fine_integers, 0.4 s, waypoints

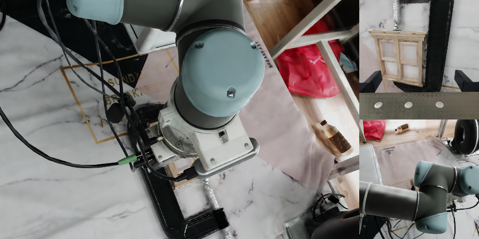R 669 -30 124, -1 28 -96, 3 -96 -28, 110. Camera 792 -366 765, -23 48 -84, 39 84 38
66935,-2988,12423,-28554,-454,78,11014

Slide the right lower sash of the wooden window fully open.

done
